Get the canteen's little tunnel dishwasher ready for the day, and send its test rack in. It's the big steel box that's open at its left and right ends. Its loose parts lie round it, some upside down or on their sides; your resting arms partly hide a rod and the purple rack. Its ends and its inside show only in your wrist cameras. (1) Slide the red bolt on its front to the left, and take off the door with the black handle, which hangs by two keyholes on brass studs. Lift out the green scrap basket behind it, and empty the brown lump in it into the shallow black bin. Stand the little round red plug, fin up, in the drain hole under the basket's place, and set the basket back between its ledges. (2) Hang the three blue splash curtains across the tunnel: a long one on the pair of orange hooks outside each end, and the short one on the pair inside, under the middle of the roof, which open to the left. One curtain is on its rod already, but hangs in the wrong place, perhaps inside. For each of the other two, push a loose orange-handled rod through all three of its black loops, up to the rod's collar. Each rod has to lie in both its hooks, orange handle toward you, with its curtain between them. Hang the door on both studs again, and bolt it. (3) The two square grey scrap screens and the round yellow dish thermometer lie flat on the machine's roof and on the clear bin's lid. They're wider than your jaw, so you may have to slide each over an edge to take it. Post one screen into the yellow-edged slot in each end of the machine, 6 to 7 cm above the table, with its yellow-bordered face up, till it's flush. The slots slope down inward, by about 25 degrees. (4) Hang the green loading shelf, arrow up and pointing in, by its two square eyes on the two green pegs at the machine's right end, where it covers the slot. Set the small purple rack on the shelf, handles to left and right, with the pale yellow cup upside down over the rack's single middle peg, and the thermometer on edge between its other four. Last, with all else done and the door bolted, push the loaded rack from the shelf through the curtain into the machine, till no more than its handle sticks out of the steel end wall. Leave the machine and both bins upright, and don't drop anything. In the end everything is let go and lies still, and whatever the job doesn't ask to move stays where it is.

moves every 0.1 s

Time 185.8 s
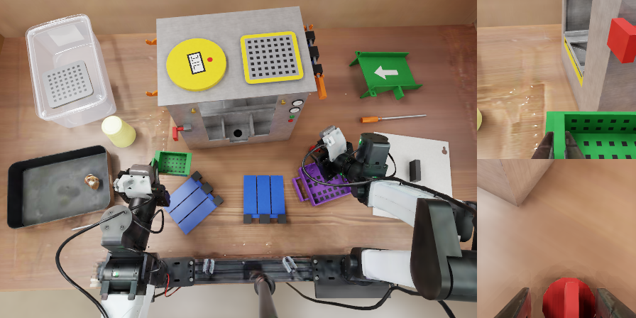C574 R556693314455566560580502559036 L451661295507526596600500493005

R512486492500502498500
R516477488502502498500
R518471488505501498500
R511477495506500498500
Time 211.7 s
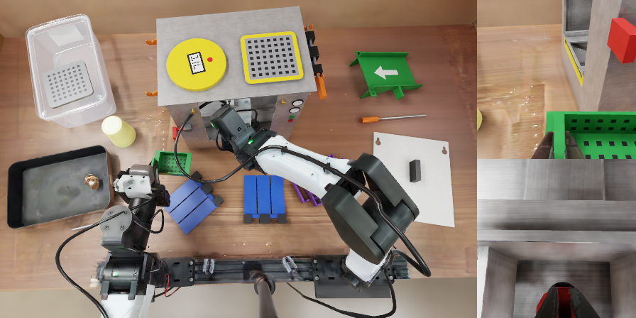C574 R501684329489577562599503514006 L451661295507526596600500493005

R502525502496499497496
R501524502497498496496
R501521503497498497496
R501518505498499497496
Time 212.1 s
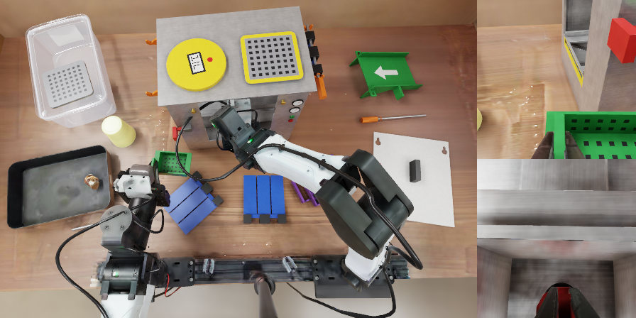C574 R501687329489579561599503514006 L451661295507526596600500493005

R501516506498499497496
R499515503503499497496
R498514500508498498496
R503518494512499497496
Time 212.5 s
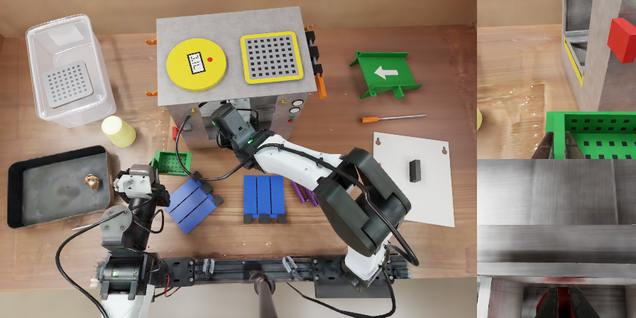C574 R498686333485572567599508514006 L451661295507526596600500493005

R511524486512500493496
R510521486508500492496
R510515490503500491496
R509512494501500492496
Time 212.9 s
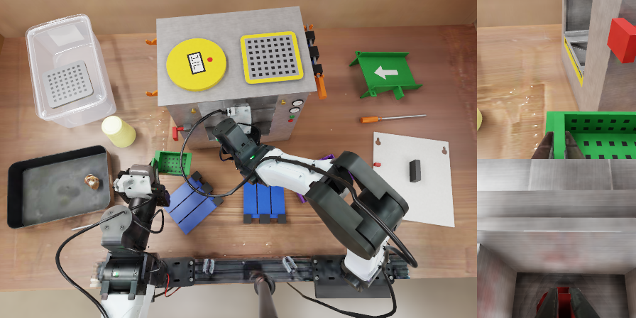C574 R499689331486566574599505515006 L451661295507526596600500493005

R507511495500500494496
R506512495500499494496
R506512494500499495496
R505511495499499495496
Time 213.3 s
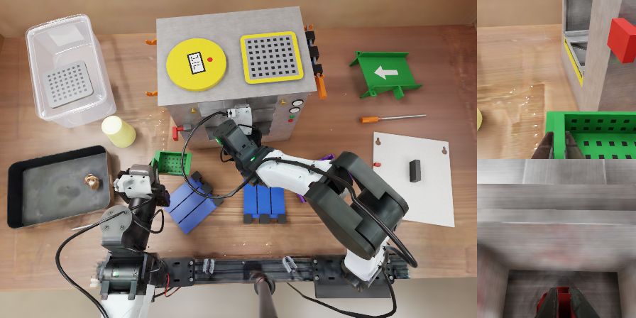C574 R501690330487566574599502515006 L451661295507526596600500493005

R503509496499500496496
R501506498
R501507498
R501506499
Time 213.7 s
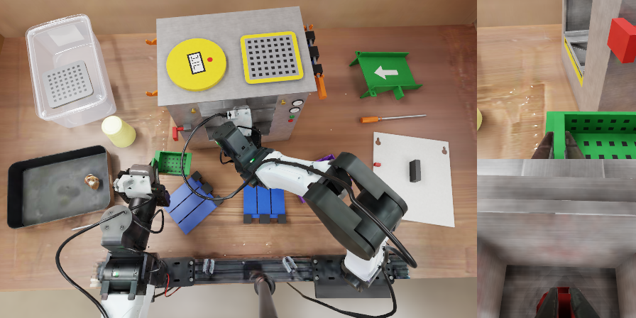C574 R501690330488566575599501515006 L451661295507526596600500493005

R501506499
R501506499
R501505499
R502504499
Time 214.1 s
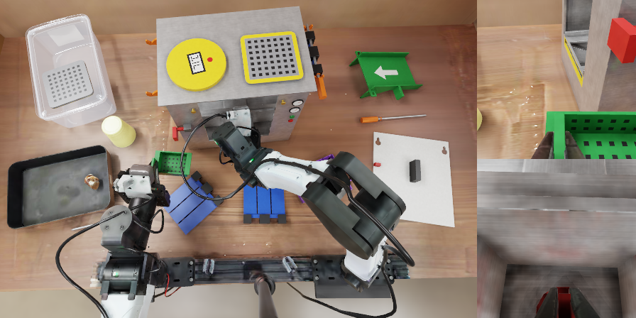C574 R500690330488566574599500515006 L451661295507526596600500493005

R502503499
R502503499
R502503499
R502502500
R502502499
R501502500
R501502500
R501502500
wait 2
R501501500500500500514
R501501500500500500511
R501501499500500500507
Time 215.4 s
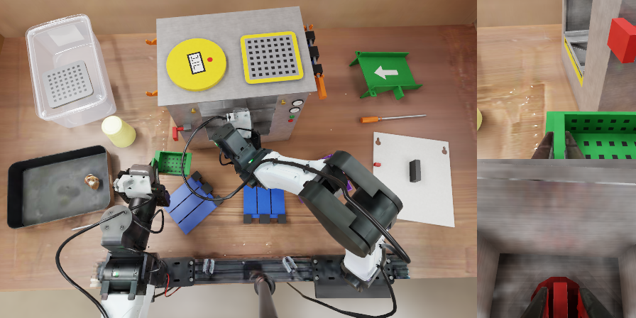C574 R501693329490568573599499515016 L451661295507526596600500493005

R498494502
R499494502
R499494502
R500484490
R501475479501500502500
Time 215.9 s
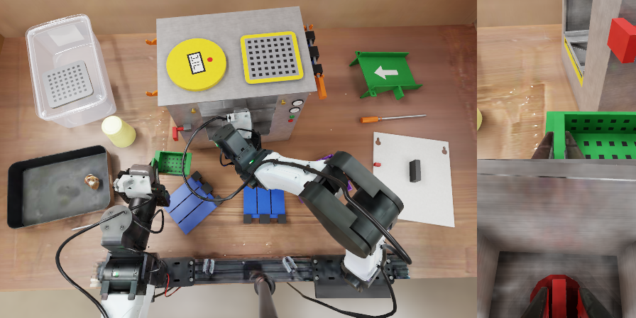C574 R502692327490568573599498516016 L451661295507526596600500493005

R503465471 L509507503496499500497
R500456470502501504500 L519515506492499501497
R498456468503501505500 L525521508488498502497
R502451475507499508500 L524515509491493503497
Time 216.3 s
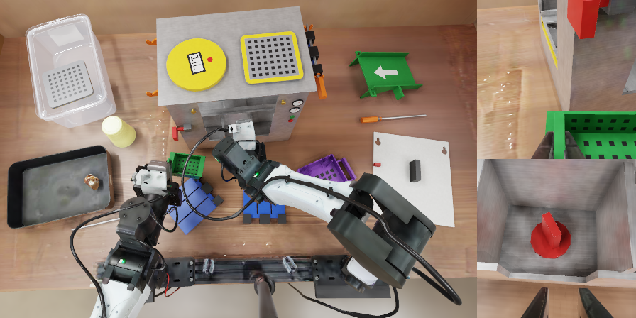C574 R504685316490570571598496518016 L460668296512536593599501487005

R507449477510496509500 L524504510496490504497
R510453480511494508500 L522493512500488503497
R511459487513491508500 L522485515504486503497
R514464492514488508500 L524480517507485502497
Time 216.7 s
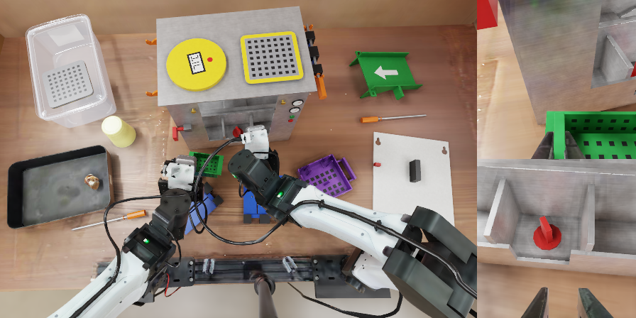C574 R509673310480561577597503523016 L472670299507541591599507490005

R515472494512488506500 L523479516508486501497
R515473495512486505500 L522480517509486501497
R513473494512484506500 L525481519510486501497
R511474494512484505500 L525482519510488500497
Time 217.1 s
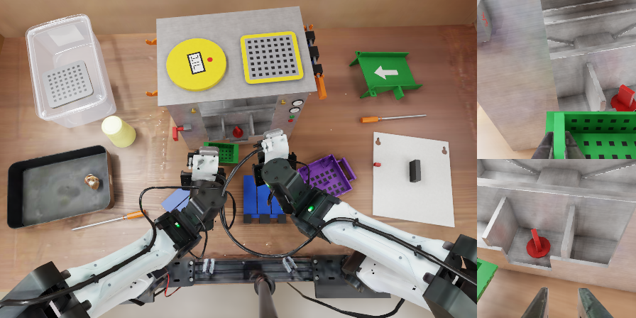C574 R517668308469549581594506533016 L482667305497535593599511499005

R509474493512483505500 L526486520509489500497
R510474492513481505500 L527489521509489501497
R509475491512482505500 L527491520508490501497
R509471489515480506500 L516492512506493500497
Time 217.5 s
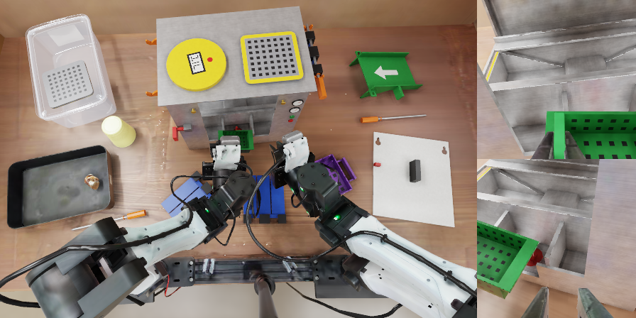C574 R524663307457538582590506544016 L491666312490529595599512507005

R511468488517477508500 L505492504504495500497
R504475489513481506500 L502491501503496499497
R500476486512479505500 L503492501503497499497
R501476486512480505500 L504493500502498499497
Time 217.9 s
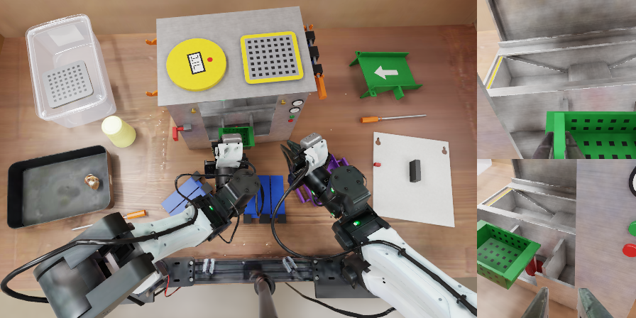C574 R530658306445526579583506555016 L491665313487527595599512510005

R505474487514481505500 L504495500
R497478488511483504500 L503496500
R495482487509484503500 L501498500
R497482488509486503500
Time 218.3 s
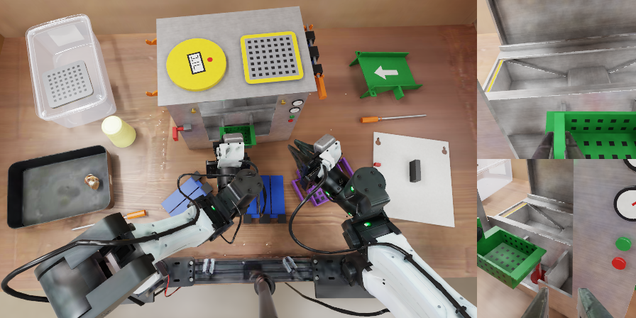C574 R533655305437518575577505563016 L492664313486526596599511512005

R500481489510487503500
R499482490509488503500
R499484490508489503500
R499485490507489502500
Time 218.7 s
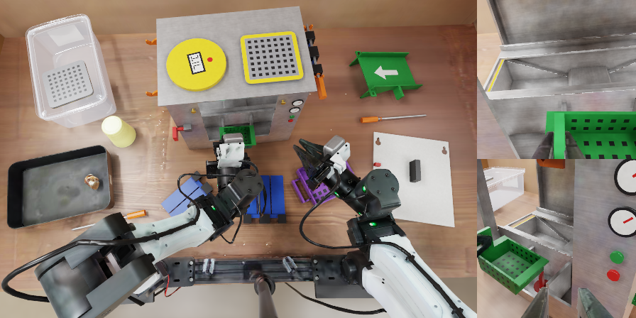C574 R535651304432511572573503568016 L492664313485526595599511512005

R500486491507490502500
R498487492507491502500
R496491493505492501500
R495494493502494500500
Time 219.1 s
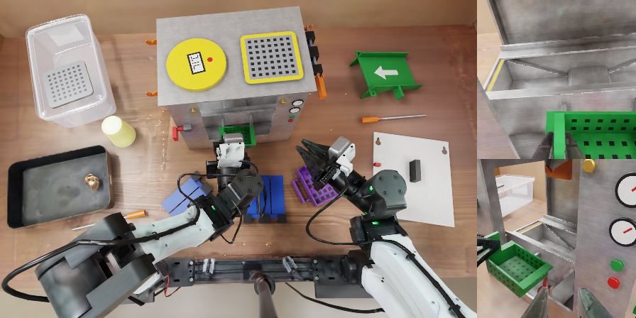C574 R536649303428507569569501573016 L492664313485526595599512512005

R496493495503495500500
R497492496503496500500
R497491497504497500500
R498492498503498500500
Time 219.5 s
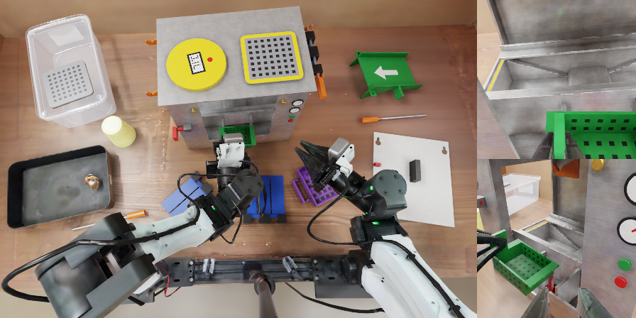C574 R536649302426507567567501574016 L492664313485526595599512512005

R499492499503499500500
R499494500
R500496501
R500497501
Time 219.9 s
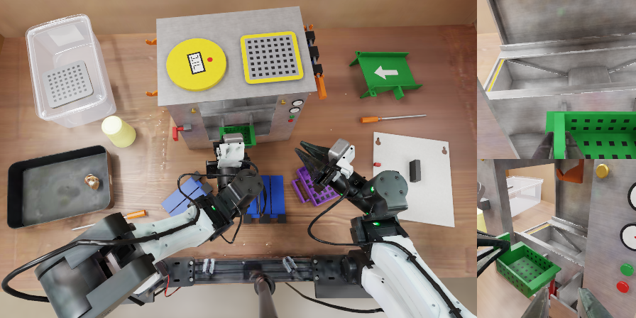C574 R535648301425506566566500575016 L492664313485526595599512512005

R500497501
R500497501
R500497501
R500497501
R500497501
R500497501
R500498502
hold
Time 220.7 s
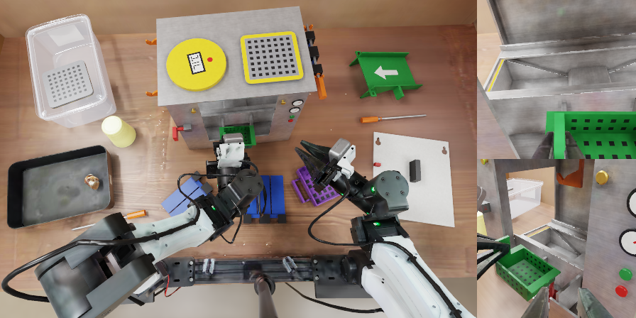C574 R535647301425505566566499575016 L492664313485526595599512512005

hold
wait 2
L499500515500500503497
L498501528500500506497
L498501525500501506497
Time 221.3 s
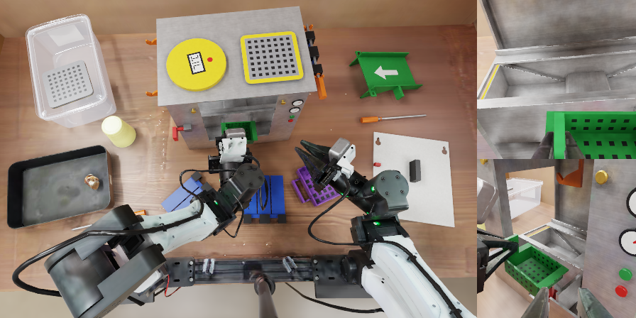C574 R535647301425505566566500575016 L493664316485525596599512512005

L496505520499501507497
L497507516499501506497
L498510515499501504497
L498511511
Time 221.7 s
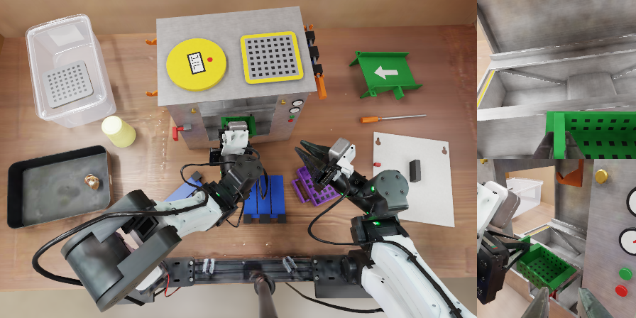C574 R535648301425505566566500575016 L493667321485525595598517511005

L500508509500500500497
L501505509
L499504509501499497497
L498504508501500494497
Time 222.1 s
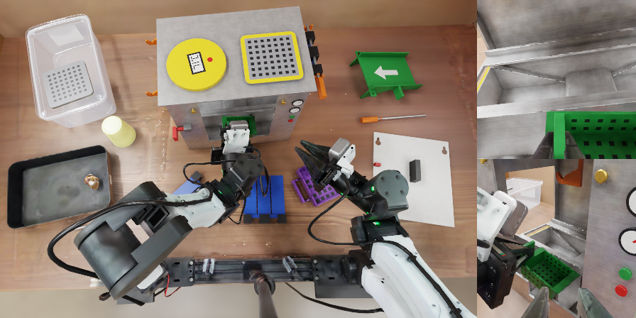C574 R535648301425505566566500575016 L493670323484525595598517512005

L497505506501501491497
L495505505501501489497
L495508503501501488497
L494512501500501489497
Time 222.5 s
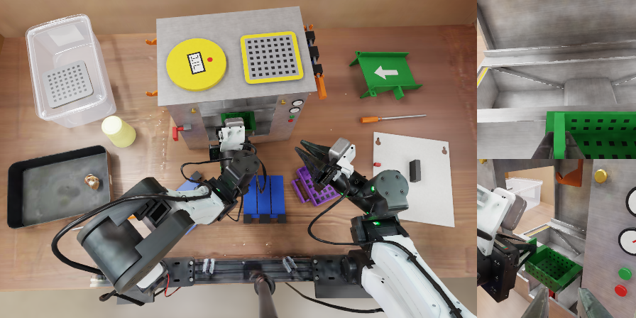C574 R535648301425505566566500575016 L492670325484524596599509514005

L495514499499502492497
L496515498498503494497
L496516499498503495497
L496518499498503496497
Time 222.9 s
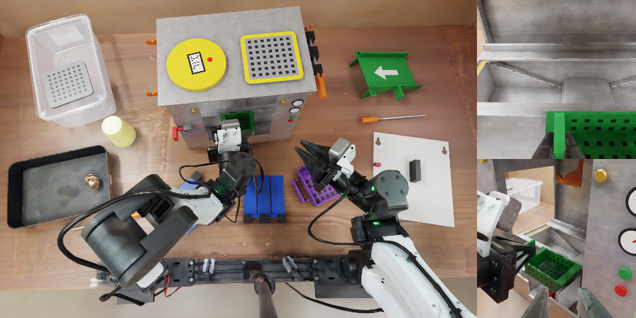C574 R535648301425505566566500575016 L491671325486523596599502514005

L497518499497503497497
L497516499496503499497
L498513499496503499497
L497508499498502499497
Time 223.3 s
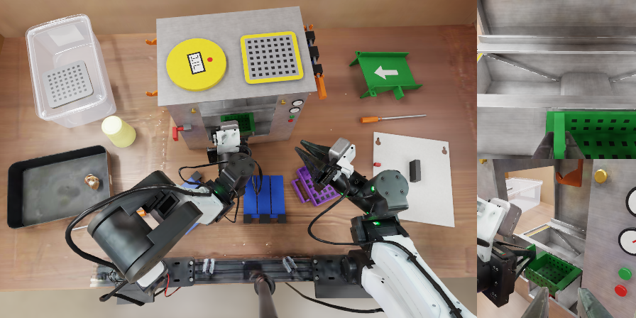C574 R535648301425505566566500575016 L491673325487524596599501514005

L497508499
L497508499
L498506498
L497505498
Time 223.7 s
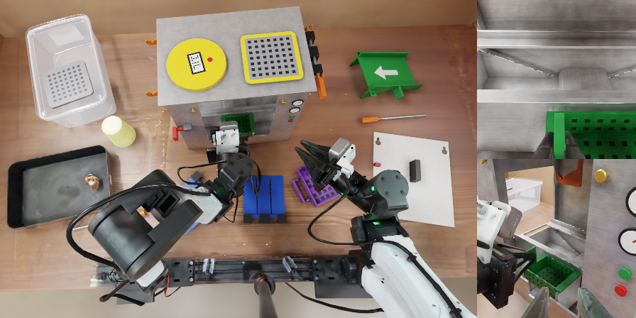C574 R535648301425505566566500575016 L491675325489525596599501512005

L497503499
L497502499
L498501499
L498501499
L498501499
L498501499
L498501499
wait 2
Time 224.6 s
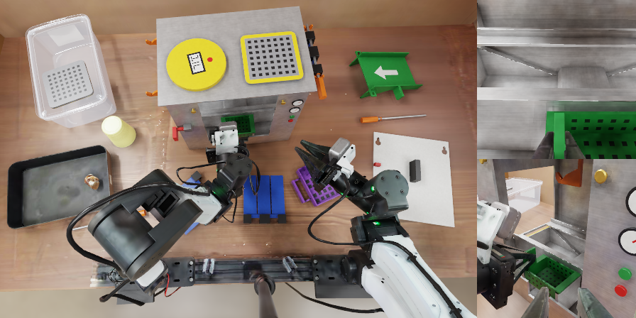C574 R535648301425505566566500575016 L491675325489525596599500511005

R503498507499507501519 L499501499499500501521
R506496515499514501519 L499501499499500501521
R509494519499518501509 L502496486500500500514
R512494520499520501500 L505489473
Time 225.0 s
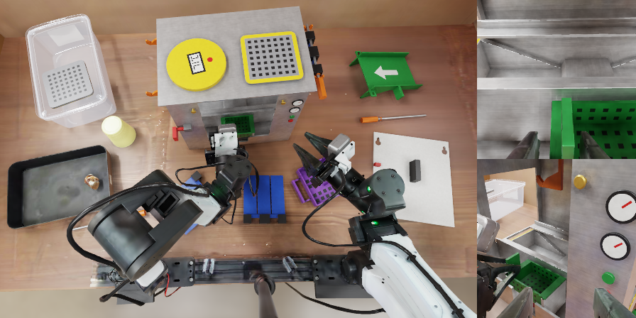C574 R536647305433506574574499567034 L490677322489528595599503510024

R512495518499518501500 L506485469
R513493517499519501500 L499472471502505498500
R515493516499520501500 L491463475502509497500
R513494512499517501500 L492464483503509496500
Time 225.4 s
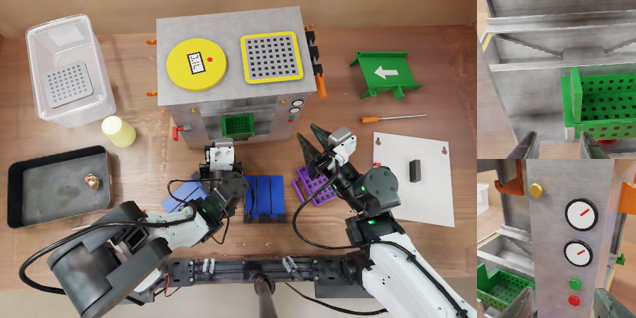C574 R539645310447507584585499553034 L489671312495529596600503505024

R516492512500519502500 L496466486502515496500
R517491511500521502500 L494472485499520498500
R520490511500523502500 L489470483501524497500
R523489510500525502500 L493469484503527494500
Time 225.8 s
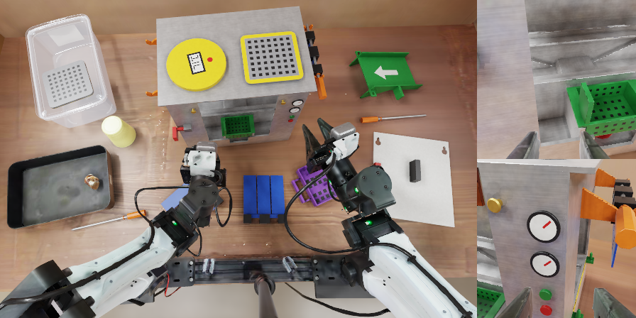C574 R543643314464507593593499537034 L482662306510529595599499490024

R525487508500526502500 L496477482503530496500
R526486506500527501500 L498481480504532497500
R521489504500520501500 L498482479506534498500
R516492502501513502500 L497482477507535498500
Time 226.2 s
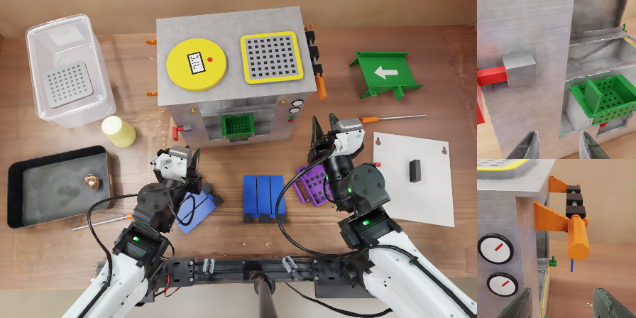C574 R548640316484507599599499516034 L473658302530527591595494470024

R510496500500507502500 L494481474509534499500
R504498498500503502500 L494478472511532498500
R501497498 L496478472512530498500
R500497498 L507482477510526499500
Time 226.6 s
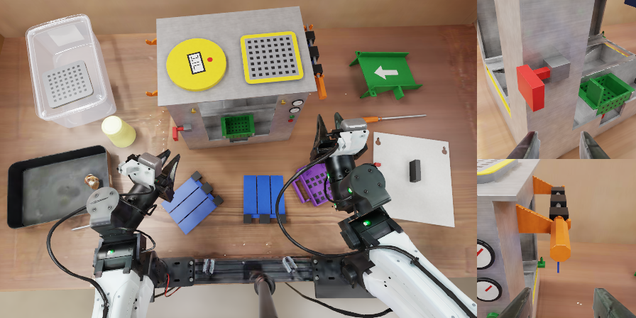C574 R551640316489507599599500511034 L464654297546520586589494454024

R499498499 L509483478510522500500
L504482480510517500500
L497481483510512500500
L498482486509510500500
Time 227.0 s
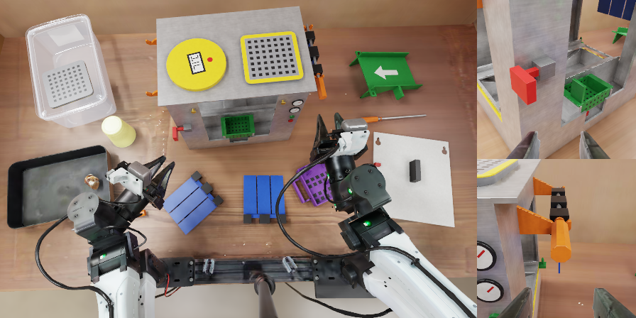C574 R550639316489507599599501511034 L462652293555515582583495445024

L500482488509509501500
L500483490508508501500
L499484491507507501500
L498484492507506501500
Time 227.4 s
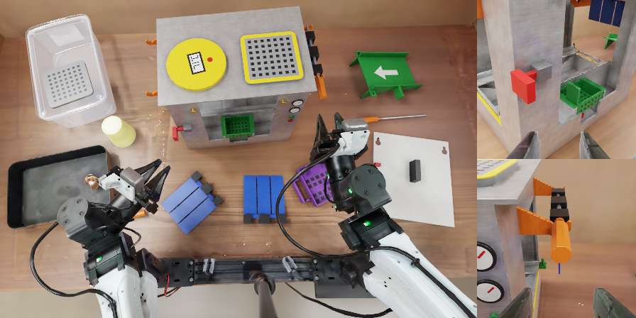C574 R550639316489507599599501511034 L460651290559511580581496442024

L498484493507505502500
L498484494507505502500
L499485496506504502500
L501486497505504502500
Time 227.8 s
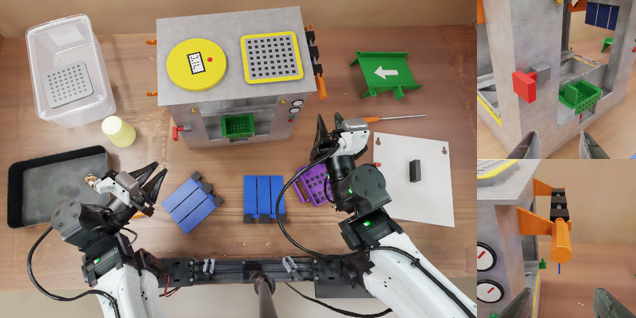C574 R550639316489507599599501511034 L459650289560509579580496440024

L501487499505503503500
L500487499504502503500
L500487500504502503500
L500486500505502503500
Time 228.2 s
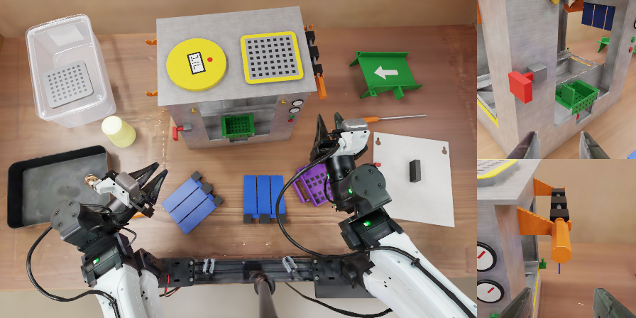C574 R550639316489507599599501511034 L459649288561508579579497439024

L500487501505501503500
L500492500503501502500
L500496500
L500497500
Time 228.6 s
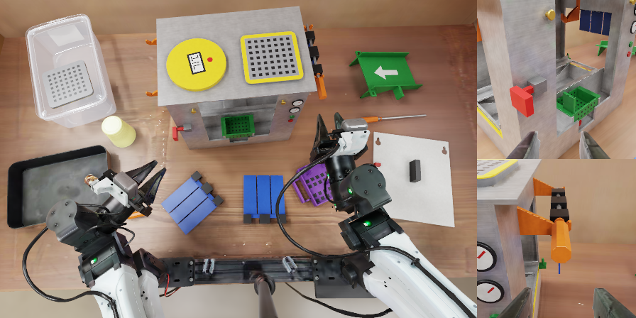C574 R550639316489507599599501511034 L459647289562507578578501438024

hold
hold
R499501514
R498502525
R498502526
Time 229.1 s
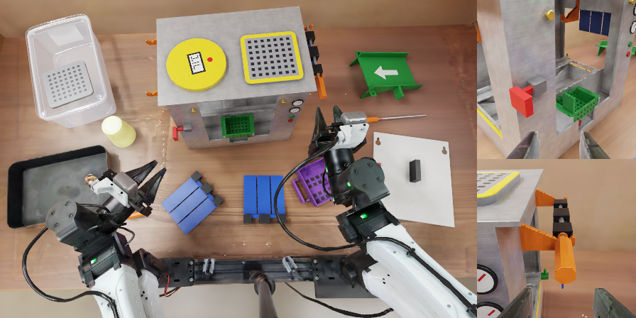C574 R549638320489506599599501511034 L459647289562507578578501438024

R500508523
R500503520
R501502520501500499500
R501504513
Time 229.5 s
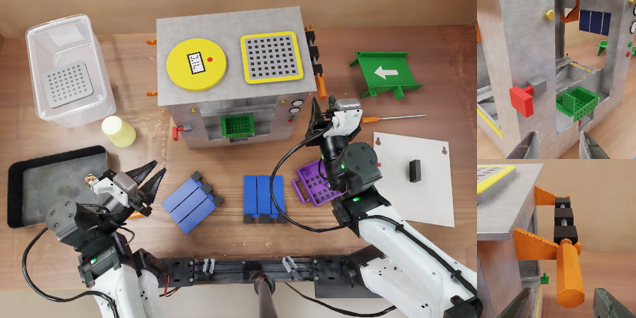C574 R548639327488506599599501512034 L459647289562507578578501438024

R502505511
R502503511
R503503512
R503503511
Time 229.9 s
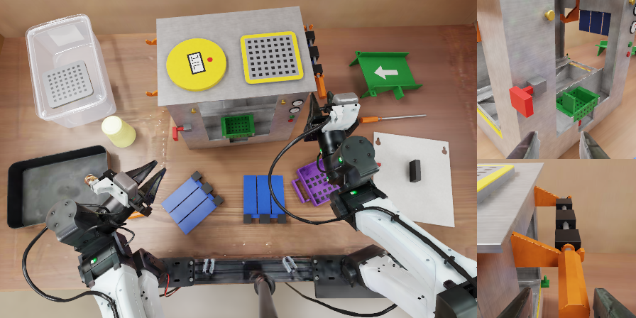C574 R548640330488506599599501512034 L459647289562507578578501438024

R503503511
R503503511
R503504509
R504504506
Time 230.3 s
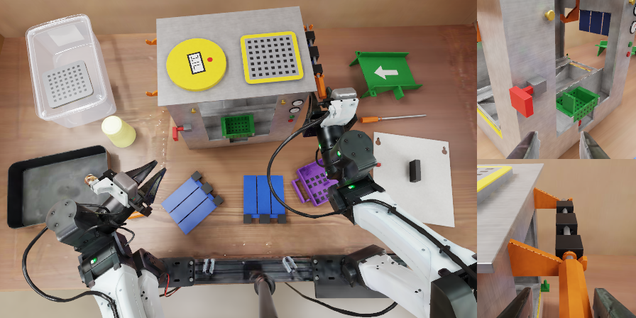C574 R547640332488506599599501512034 L459647289562507578578501438024

R504504504
R504503503
R504503503
R504503503
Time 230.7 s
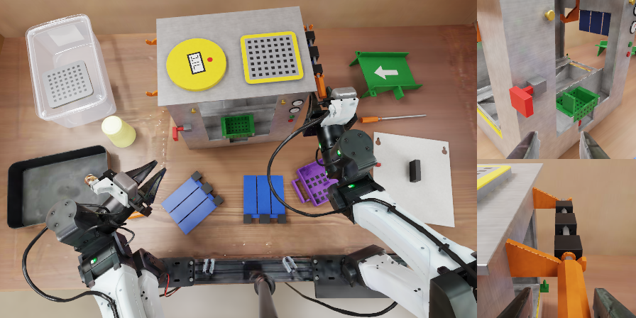C574 R547640333488506599599501512034 L459647289562507578578501438024

R503503502
R502502501
hold
hold
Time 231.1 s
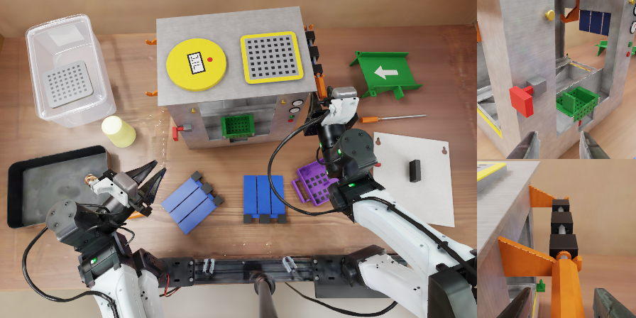C574 R548640333488507599599500512034 L459647289562507578578501438024

hold
hold
R500501500500500500467
R500501500500500500466
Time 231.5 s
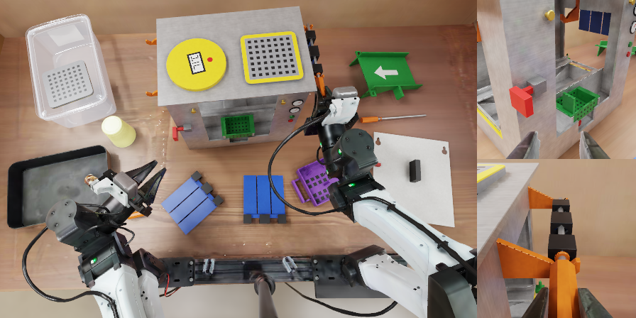C574 R548640333489506599599500511015 L459647289562507578578501438024

R500502499499500500486
R500502499499500500486
R500501499499500500486
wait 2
R501489499
R502477499
R513461499
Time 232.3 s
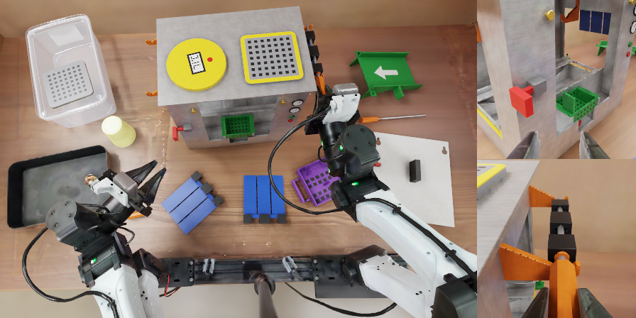C574 R548639333489510599599499512015 L459647289562507578578501438024

R523448500503499501490
R528433491509495502490
R527424480514491503490
R512426467516482503490
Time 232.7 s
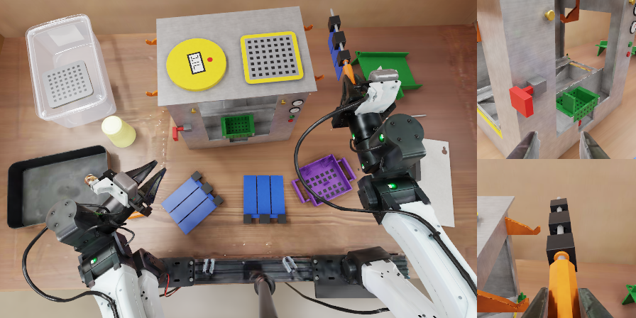C574 R560623330487508599599501513016 L459647289562507578578501438024

R500431459517475503490
R488446457513470502490
R480459456510468502490
R477472468506474501490
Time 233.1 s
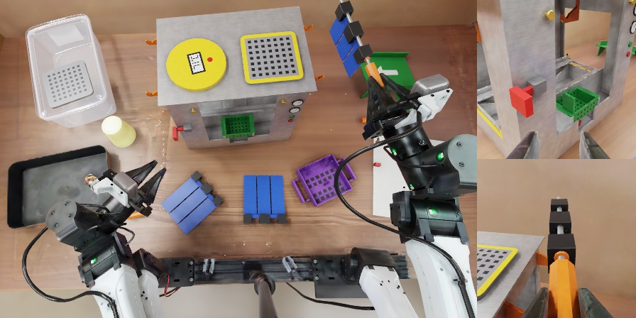C574 R562608319466496594594500534016 L459647289562507578578501438024

R475478467504473501490
R475481464503472501490
R474483458503470501490
R470485454503468501490
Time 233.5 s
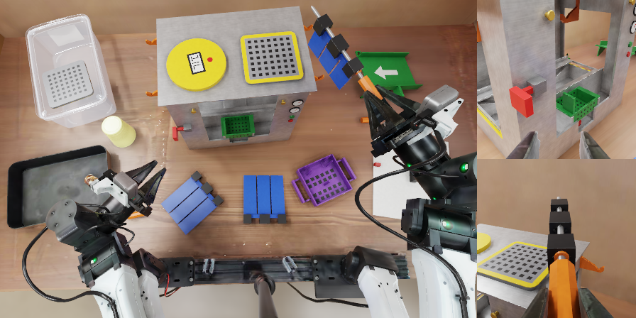C574 R557605309445494583583500555016 L459647289562507578578501438024

R467495453502468500490
R466505454500468500490
R474512466498476500490
R477525474495480500490
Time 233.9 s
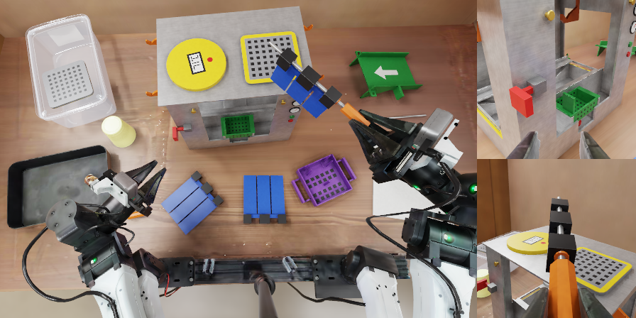C574 R548603296423491564564496577016 L459647289562507578578501438024

R477530477496483500490
R476537477496483499490
R481527482497487499490
R482528485497490499490
